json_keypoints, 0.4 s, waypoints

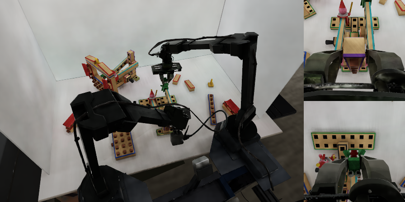R 400 -138 162, -1 2 -100, -20 -98 -1, 19. L 199 -55 178, 70 -14 -70, -20 -98 -1, 40. Camera -220 190 828, 60 -24 -76, -38 -92 -1
{"right": {"points": [400.8, -140.1, 282.2, 403.7, -118.9, 162.5, 395.7, -157.2, 161.9]}, "left": {"points": [115.3, -37.9, 262.5, 192.7, -84.1, 177.8, 204.9, -24.9, 178.2]}}

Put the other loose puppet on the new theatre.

{"right": {"points": [399.1, -138.0, 283.9, 400.5, -126.2, 164.1, 396.4, -145.8, 163.8]}, "left": {"points": [115.0, -38.1, 262.4, 196.8, -64.2, 178.0, 200.8, -44.6, 178.2]}}
